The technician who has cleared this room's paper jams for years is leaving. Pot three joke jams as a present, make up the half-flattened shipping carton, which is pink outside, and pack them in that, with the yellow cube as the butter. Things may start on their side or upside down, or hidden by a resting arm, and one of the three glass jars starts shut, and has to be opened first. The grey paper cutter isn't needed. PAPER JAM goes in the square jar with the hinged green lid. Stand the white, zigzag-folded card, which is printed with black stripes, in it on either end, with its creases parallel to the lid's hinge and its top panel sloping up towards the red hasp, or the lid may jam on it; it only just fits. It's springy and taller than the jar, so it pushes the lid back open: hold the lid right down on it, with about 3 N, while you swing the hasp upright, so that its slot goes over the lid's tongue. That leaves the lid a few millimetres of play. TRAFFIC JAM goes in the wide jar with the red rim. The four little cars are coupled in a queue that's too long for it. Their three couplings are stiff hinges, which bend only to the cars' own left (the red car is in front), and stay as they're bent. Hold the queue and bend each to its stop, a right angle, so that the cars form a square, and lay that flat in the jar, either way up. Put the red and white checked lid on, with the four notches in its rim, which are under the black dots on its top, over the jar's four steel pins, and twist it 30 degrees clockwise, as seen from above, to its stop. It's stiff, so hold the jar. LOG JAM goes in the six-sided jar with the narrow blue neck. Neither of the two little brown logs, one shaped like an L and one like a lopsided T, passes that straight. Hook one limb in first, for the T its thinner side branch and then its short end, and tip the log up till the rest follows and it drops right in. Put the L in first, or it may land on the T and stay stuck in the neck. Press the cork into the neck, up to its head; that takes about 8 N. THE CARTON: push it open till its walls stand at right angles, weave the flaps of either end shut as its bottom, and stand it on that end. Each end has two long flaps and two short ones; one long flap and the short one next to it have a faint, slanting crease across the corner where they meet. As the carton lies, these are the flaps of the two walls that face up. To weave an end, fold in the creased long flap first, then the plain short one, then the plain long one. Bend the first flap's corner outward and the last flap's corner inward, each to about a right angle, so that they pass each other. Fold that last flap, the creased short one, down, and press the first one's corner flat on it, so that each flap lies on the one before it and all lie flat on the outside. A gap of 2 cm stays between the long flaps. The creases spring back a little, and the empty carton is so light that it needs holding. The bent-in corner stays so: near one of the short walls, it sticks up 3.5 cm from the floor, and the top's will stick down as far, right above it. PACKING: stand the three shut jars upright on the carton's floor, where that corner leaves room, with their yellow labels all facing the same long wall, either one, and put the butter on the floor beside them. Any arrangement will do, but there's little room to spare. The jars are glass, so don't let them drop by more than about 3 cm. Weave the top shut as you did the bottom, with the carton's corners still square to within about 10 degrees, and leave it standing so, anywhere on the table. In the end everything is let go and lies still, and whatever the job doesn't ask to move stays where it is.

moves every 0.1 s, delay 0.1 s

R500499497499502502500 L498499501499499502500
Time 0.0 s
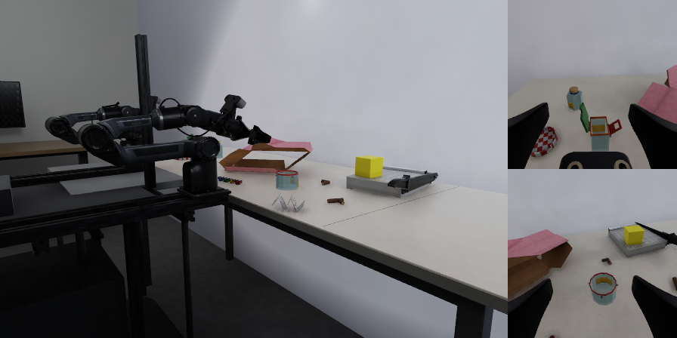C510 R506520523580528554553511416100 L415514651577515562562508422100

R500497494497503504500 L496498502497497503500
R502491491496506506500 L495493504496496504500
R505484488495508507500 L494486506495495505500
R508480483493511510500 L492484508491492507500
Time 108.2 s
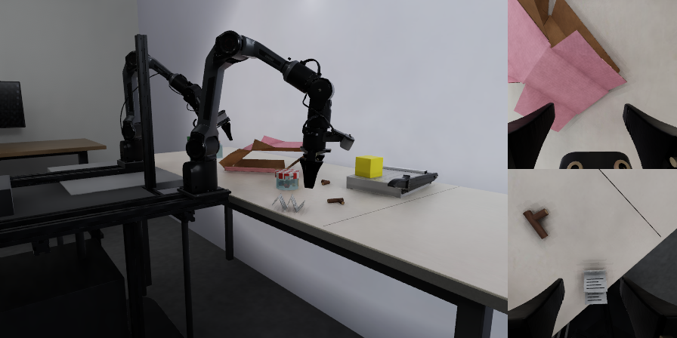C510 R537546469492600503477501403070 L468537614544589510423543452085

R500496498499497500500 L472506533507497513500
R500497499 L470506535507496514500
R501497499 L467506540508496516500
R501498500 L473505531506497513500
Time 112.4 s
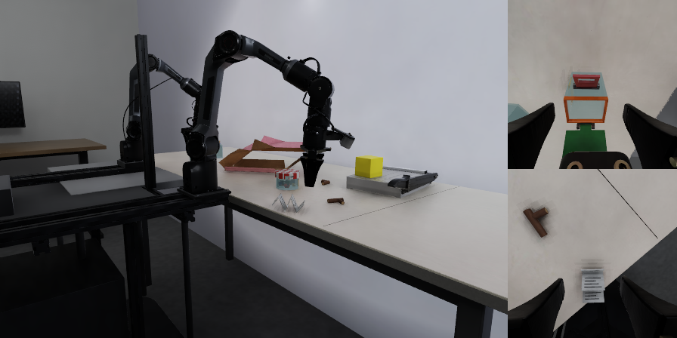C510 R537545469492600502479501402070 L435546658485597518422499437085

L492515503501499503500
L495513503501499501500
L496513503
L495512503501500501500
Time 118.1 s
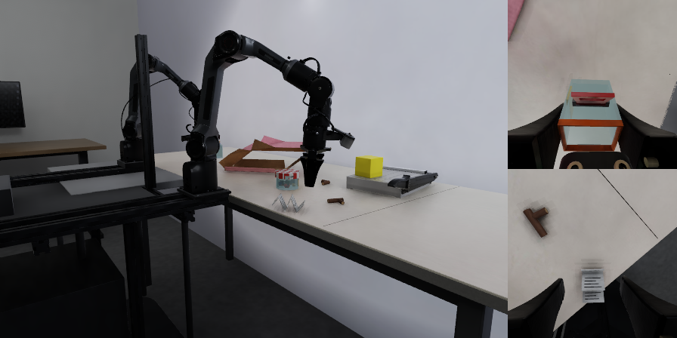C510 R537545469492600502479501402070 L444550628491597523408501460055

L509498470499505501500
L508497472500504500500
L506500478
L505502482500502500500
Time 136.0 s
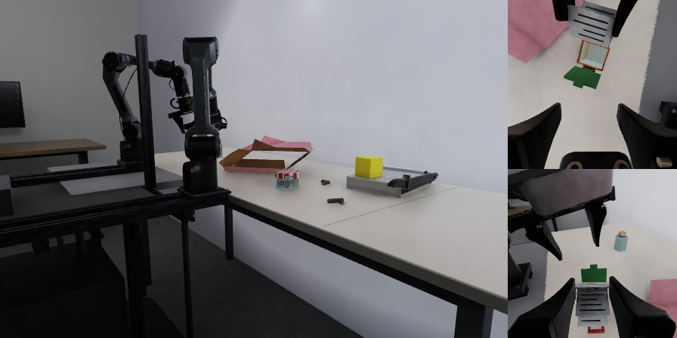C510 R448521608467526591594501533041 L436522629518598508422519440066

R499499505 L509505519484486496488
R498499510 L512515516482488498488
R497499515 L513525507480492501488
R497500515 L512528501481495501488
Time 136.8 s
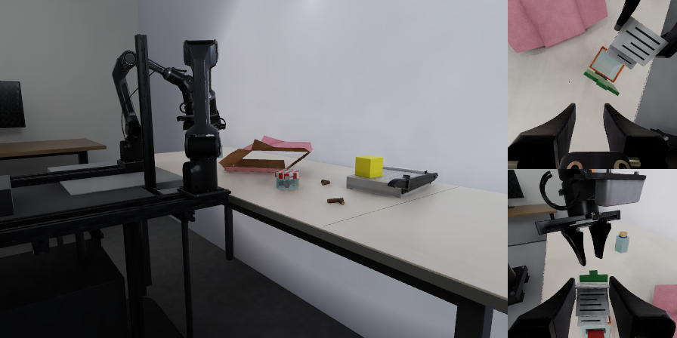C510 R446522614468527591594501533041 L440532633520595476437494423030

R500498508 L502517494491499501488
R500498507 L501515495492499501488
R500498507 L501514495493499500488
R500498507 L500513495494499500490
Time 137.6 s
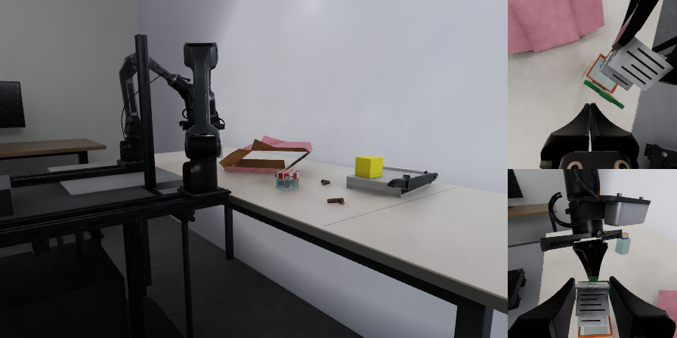C510 R445523618468527591594501533041 L442538631521591464439483422000

R501497502 L498506498
R502497502 L498505498
R502497502 L498505498
R502497501 L498505498
R501497501 L498505498
R501497501 L498505498
R501497501 L498505499
R502497501 L499503499
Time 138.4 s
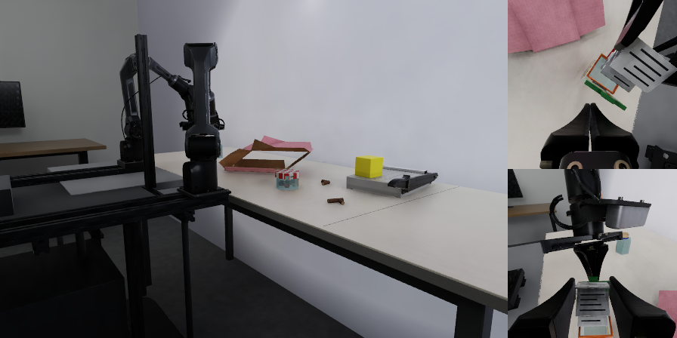C510 R445523618468527591594501533041 L442539631520591464439483423000

R502497501
R501497501
R501497501
R502501502
R502504503
R502506503
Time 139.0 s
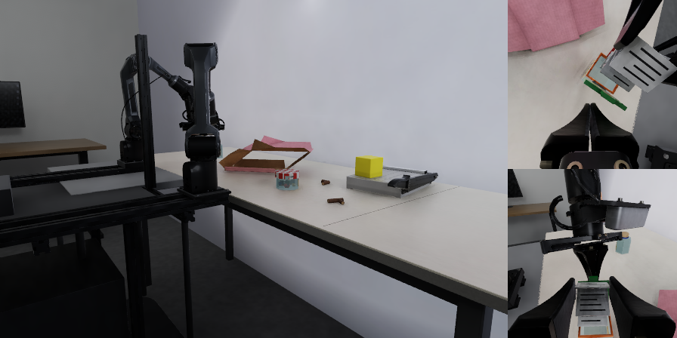C510 R445524618468528590594501533041 L442539631520591463439483423000

R501506503
R501505502503500500500
R501505502503500500500
R501506501
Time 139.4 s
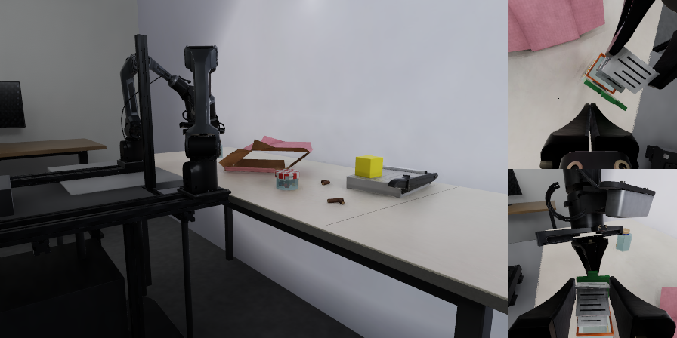C510 R445527619467527590594501534041 L442539631520591463439482423000

R501508500
R502508499
R502509498
R503508497
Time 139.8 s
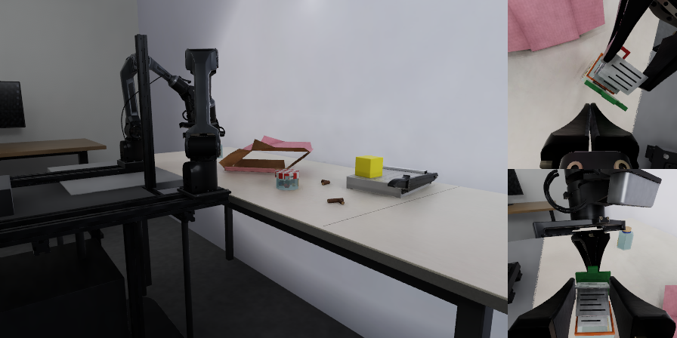C510 R444531619467527590594501534041 L442539631520591463439482423000

R503508496
R503509497
R503509498
R503509499
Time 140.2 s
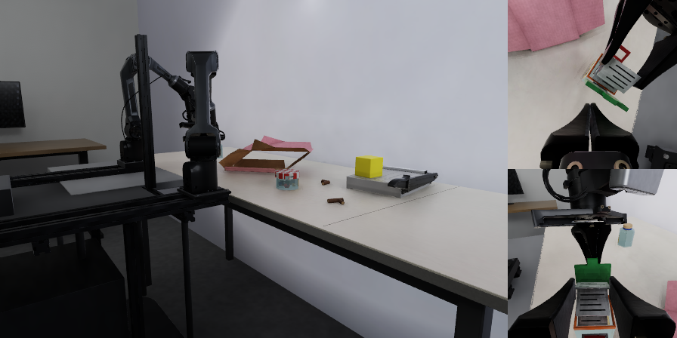C510 R444534618467527590594501534041 L442539631520591463439482423000

R503509500
R503510500
R503508500
R503504500
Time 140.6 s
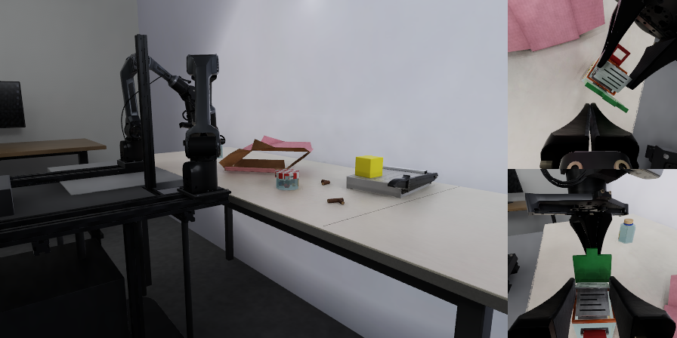C510 R444538618467527590594501534041 L442539631520591463439482423000

R503503499
R503504499
R503504498
R503505498
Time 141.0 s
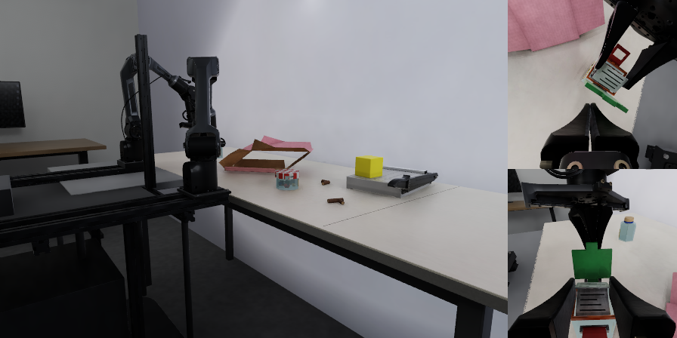C510 R444540618466527590594501534041 L442539631520591463439482423000

R503505499
R503503499
R503500499
R503499499
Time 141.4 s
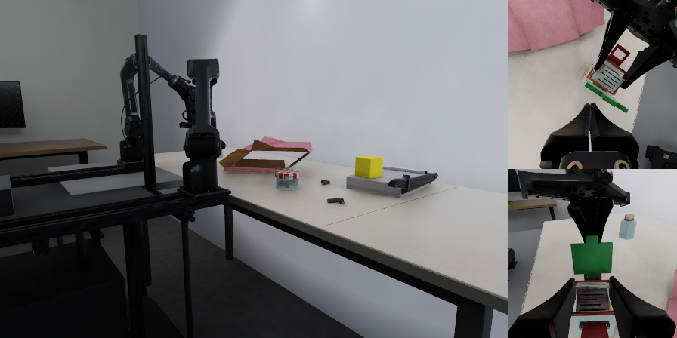C510 R444542618466527590594501534041 L442539631520591463439482423000

R503499499
R503499499
R503498499
R503498499
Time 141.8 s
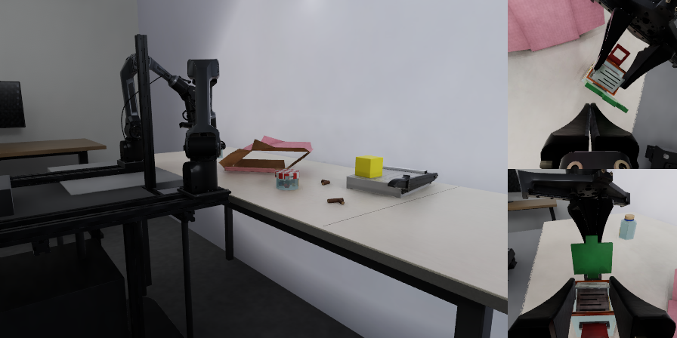C510 R445542618467527590594501534041 L442539631520591463439482423000

R502499499
R502499499
R502498499
R502498499
R502499499
R502499499
R502498499
R502498499501501500519
R502499499501501500519
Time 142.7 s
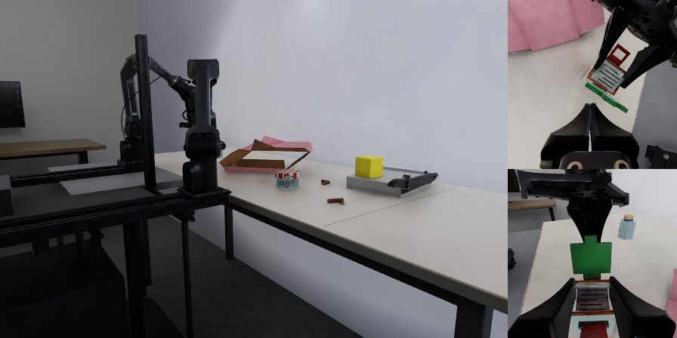C510 R445542618467526591594501534049 L442539631520591463439482423000

R502499499501501500510
R501499499
hold
hold
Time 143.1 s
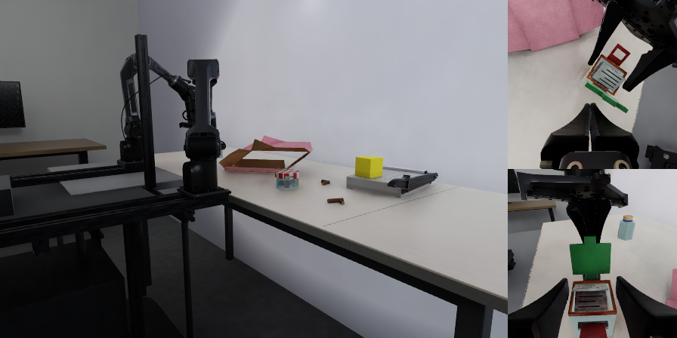C510 R445542618467526591594501533059 L442539631520591463439482423000

hold
hold
hold
hold
hold
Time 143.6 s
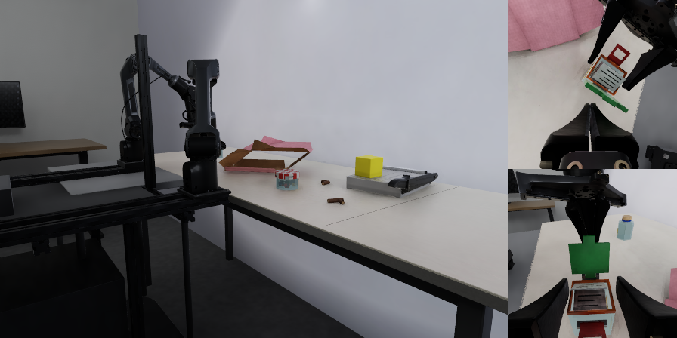C510 R445542618468526591594501533059 L442539631520591463439482423000

hold
R503497493
R506496485
R508492475499500499495
R512486469498500498495
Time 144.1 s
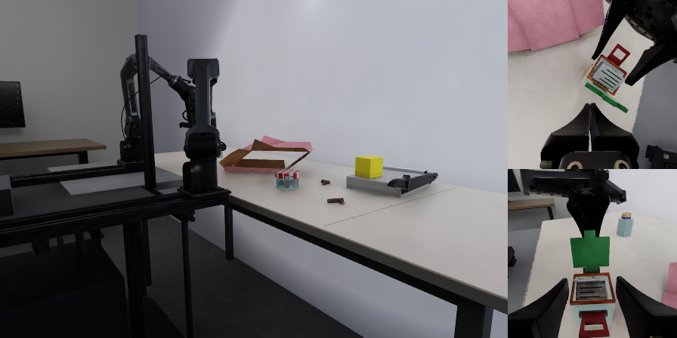C510 R447542613469528591595502532057 L442539631520591463439482423000

R513485466494500497492
R513488465489500496492
R511505470483500495492
R509518476481500495492
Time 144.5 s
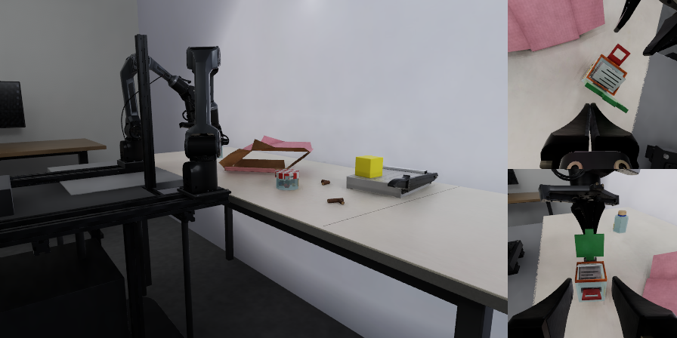C510 R451538602470536588595500532045 L442539631520591463439482423000

R506519484485500496492
R505519489487500496492
R504516494489500496492
R503515496490500496492
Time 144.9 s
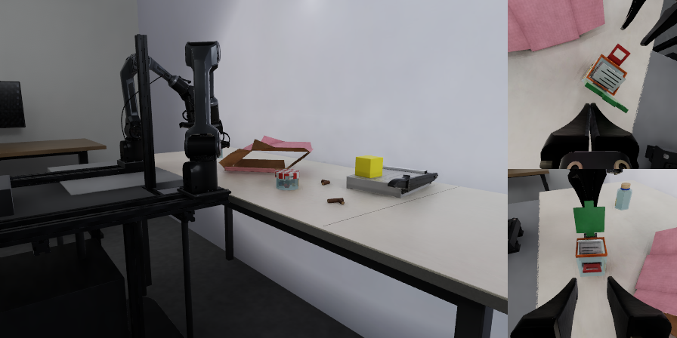C510 R452545597472552581595502532033 L442539631520591463439482423000

R502511499492500497492
R501509500493499497492
R500506501495499498492
R500506500495499498492
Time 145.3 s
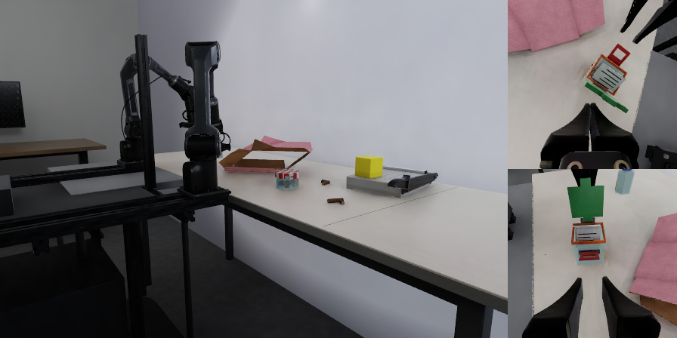C510 R453548597473559577595501532021 L442539631520591463439482423000

R500507499495500498492
R501509498494500498492
R501508498495500498494
R501505500497500499495
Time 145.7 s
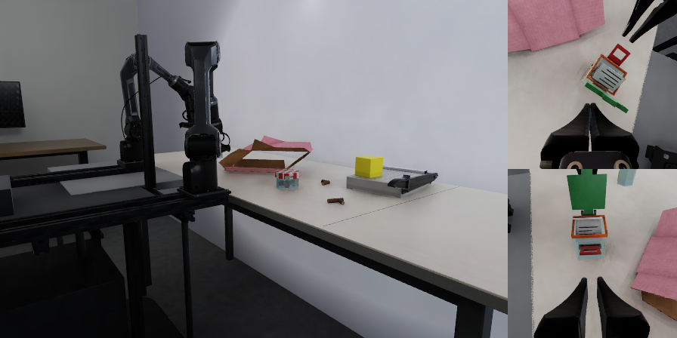C510 R453550596474563574595501532009 L442539631520591463439482423000

R501503501498500499495
R501501501499499499495
hold
hold
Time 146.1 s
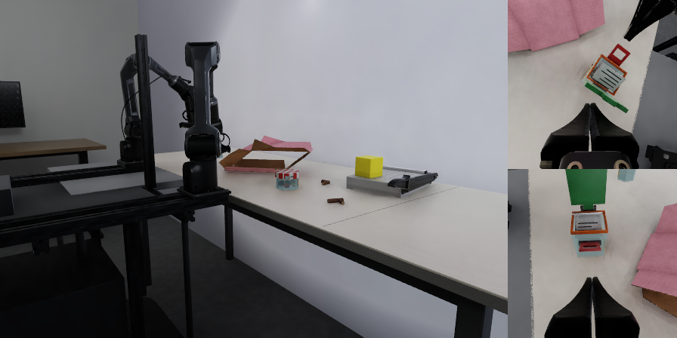C510 R453551595474563573595501533000 L442539631520591463439482423000

hold
hold
R501500502499501500506
hold
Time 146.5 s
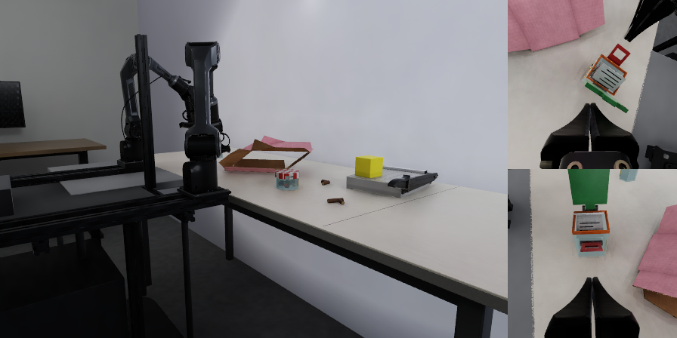C510 R453551595474564573594501533000 L442539631520591463439482423000

hold
hold
hold
L501499494
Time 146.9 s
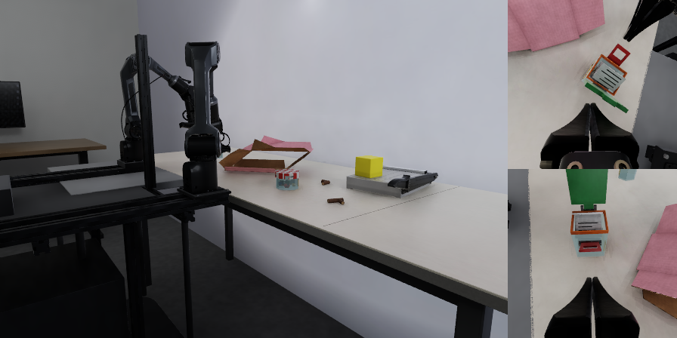C510 R453551596475564572595501532000 L442539631520591463439482423000

L502499488500499500500
L504496483
L506493480
L508492479
L508494479
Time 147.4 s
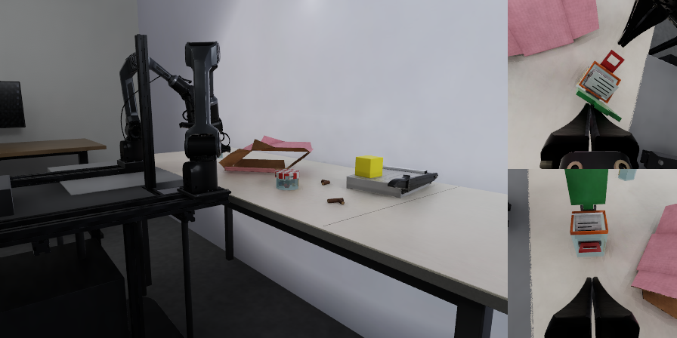C510 R453551596475564572595501532000 L443539625519591463439482423000

L508498479
L508502479
L507506481
L507508485
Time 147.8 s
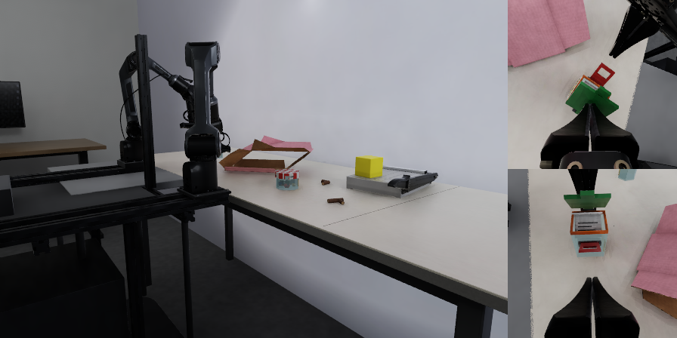C510 R453551596475564572595501532000 L445540618519591463439482423000

L505507490
L504507493
L503507494
L502506495
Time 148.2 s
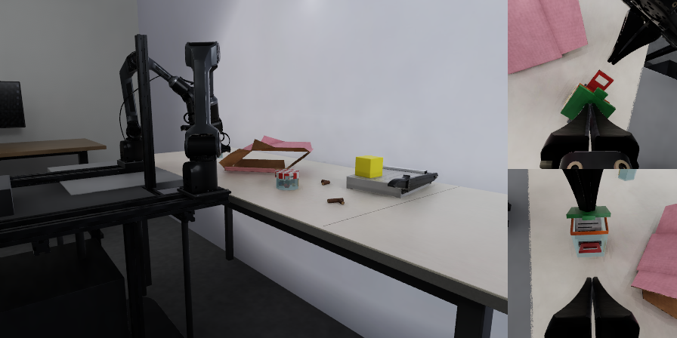C510 R453551596475564572595501532000 L446542616520591464439483423000

L501507495
L501508495
L500507496
L499508498
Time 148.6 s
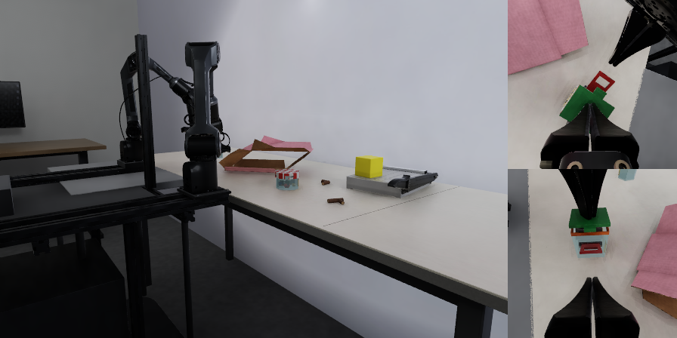C510 R453551596475564572595501532000 L447543615521591464440483422000

L497509499
L497507499
L497505499
L497505500
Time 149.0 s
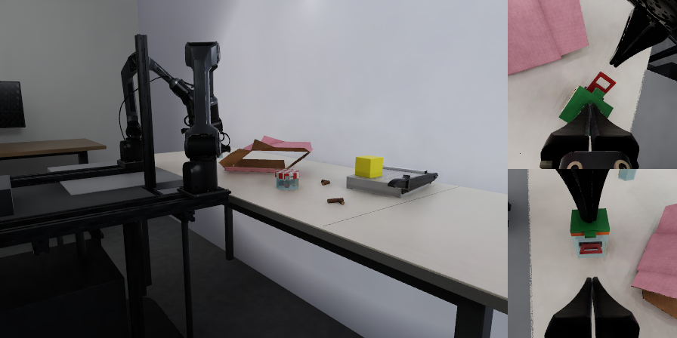C510 R453551596475564572595501532000 L447544615522591463440483422000

L497505500
L496505500
L497505500
L497505500
L496505500
L496505500
L497505500
L497505500
L496505500
L496505500
R497500506 L497505500
R495500513500499500500 L496505500
R493500519 L496505500
R492499520 L496505500
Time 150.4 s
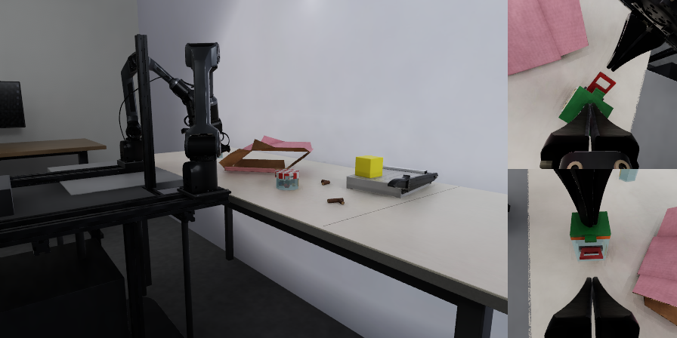C510 R452551599474564572594501533000 L447544615522590463440483422000

R494500513 L496505500
R496498509 L497505500
R497496507 L497505500
R497494508 L497505500
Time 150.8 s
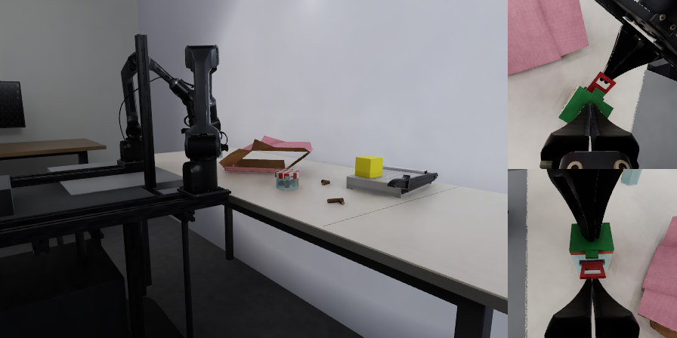C510 R450550604474564572594501533000 L447544615522590463440483422000

R496494508 L497505500
R496496508 L497505500
R496497508 L497505500
R497499506 L497505500
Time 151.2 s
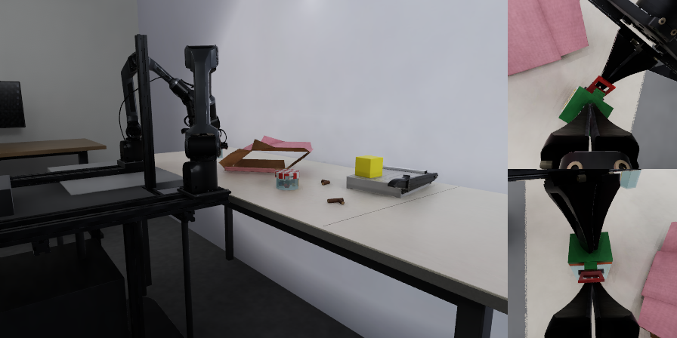C510 R449549606475564572595501532000 L447544615522590463440483422000

R497500506 L497505500
R497502506 L497504500
R497503505 L497505500
R498502503 L496505500
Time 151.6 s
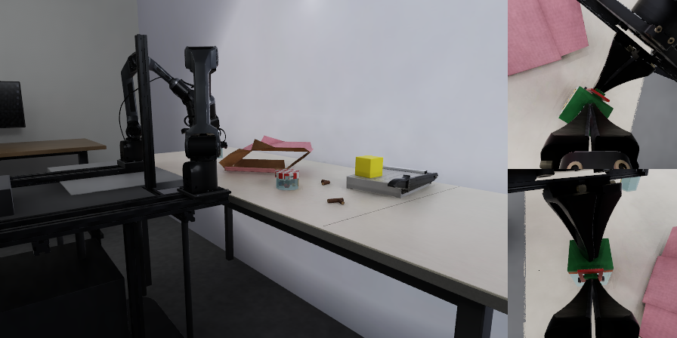C510 R449549608475564573595501532000 L447544615522590463440483422000

R498502502 L496505500
R498502502 L496505500
R498502502 L496505499
R498502502 L496505499
R498502502 L496505499
R498502502 L496505499
R498502502 L496505499
R498502502 L496505499
R498502501 L496505499
R498502501 L496505499
R498502501 L496505499
R498502501 L496505499
R498502501 L496498499
R498502501 L497492498
R499501498 L497486498
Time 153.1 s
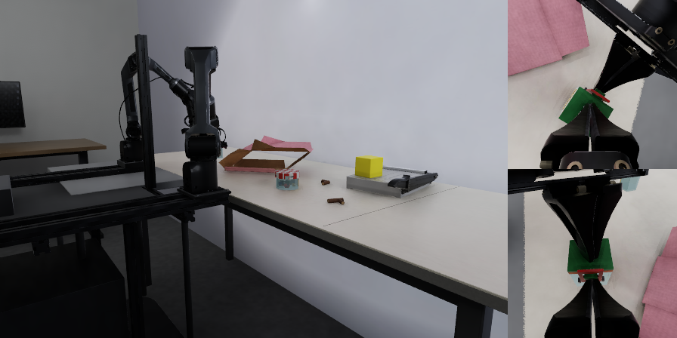C510 R449549609475564573595501532000 L447544616522591464440483422000

R500500494 L499479498
R500500494 L500480497
R502499489 L502482497
R503496486 L503484498
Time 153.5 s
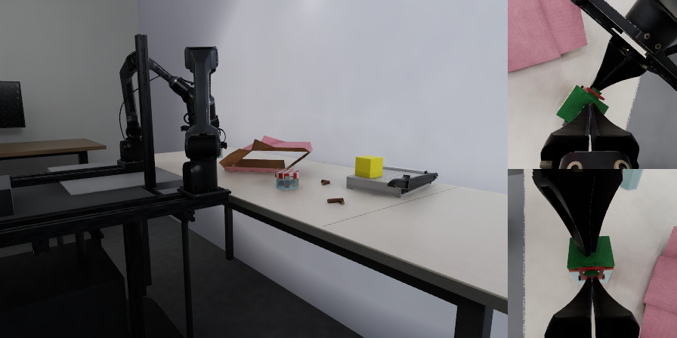C510 R449550608475565572595501532000 L446541615520591464441481421000

R503494485 L504484499
R504492488 L504484499
R504491491 L503485499
R504491492 L503487499
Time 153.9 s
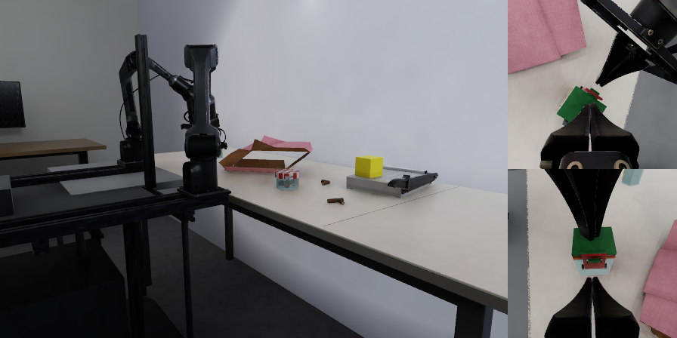C510 R449549604474566571594501533000 L446540615519591464441481421000

R504492491 L503489499
R504492491 L503489499
R504493492 L503489499
R503494494 L504490499
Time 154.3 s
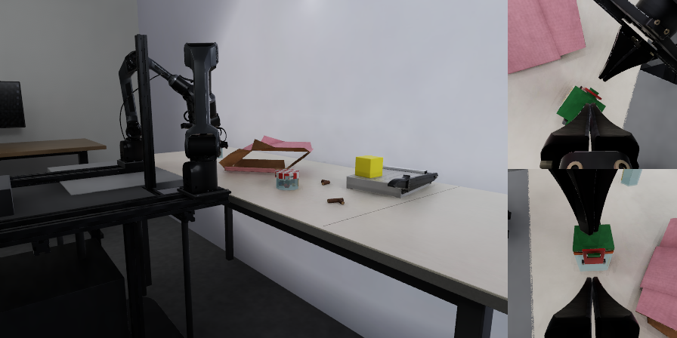C510 R450548602474566571594501533000 L446539615519591464441481421000

R502494496 L503490499
R502495498 L504490499
R502495498 L504490499
R501495498 L504490499
R501495498 L504490499
R501495498 L504490499
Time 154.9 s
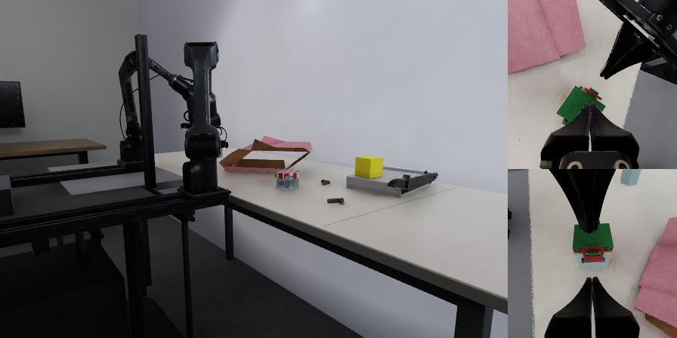C510 R450548601474565571594501533000 L446539615520591464441481422000

R501495498 L502491499
R501495498 L501495499
R501495498 L500498500
R501495498
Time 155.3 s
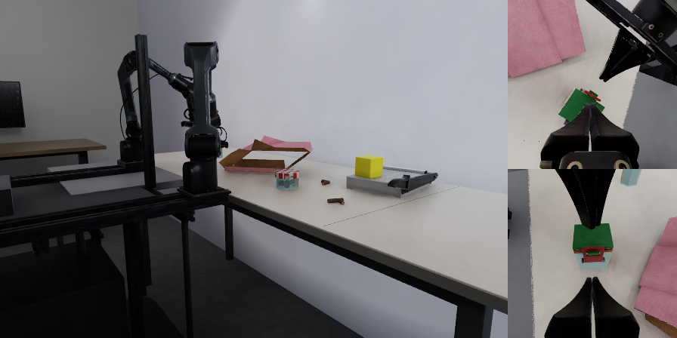C510 R450548601474565571594501533000 L447537615521591464440482422000

R501495498
R501496498
R501497499
hold
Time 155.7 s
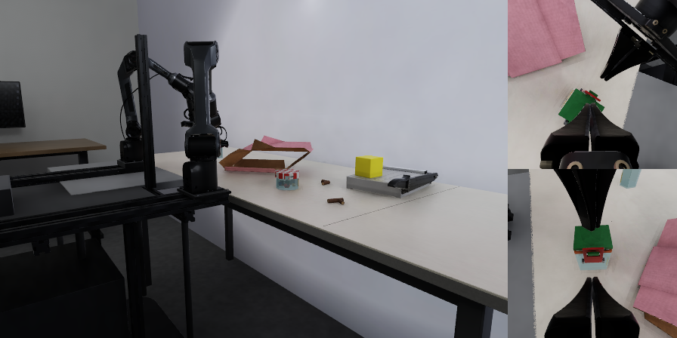C510 R451547601474564572594501533000 L447537615520591464440482422000

hold
hold
L500500501501503499515
L499501502502507498515
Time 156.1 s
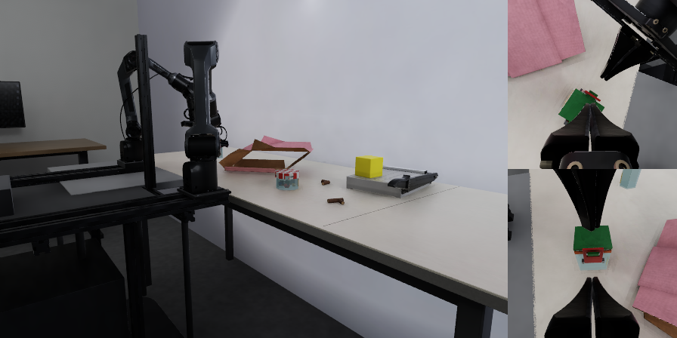C510 R451547601474564572594501533000 L447537615520591464440483422004

L499502505505513497536
L499503506507517497528
L498504507508520497540
L498505507508521498529
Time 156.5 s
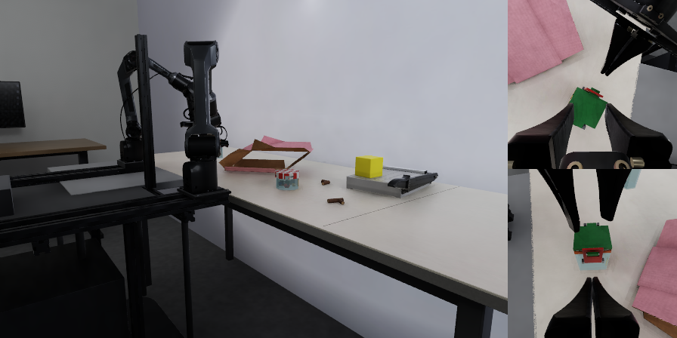C510 R451546601474564572594501533000 L447537617519592467428490432052

L497507506508521499532
L497508506508521499519
L497508506507521500509
L497507506506520500500
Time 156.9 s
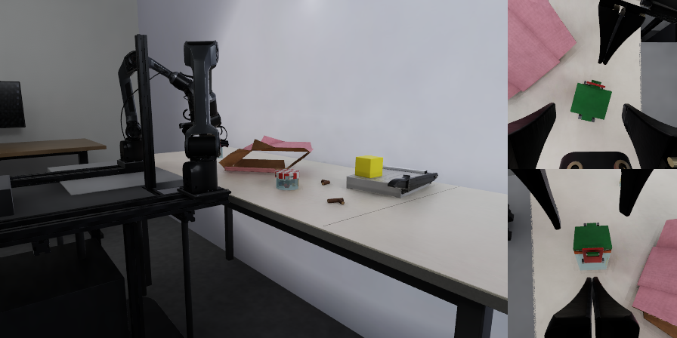C510 R451546601474564572594501533000 L447537619514595472414498449083

L497507504505516500500
L498506502503512501500
L498506501502507501500
L499505500501504501500
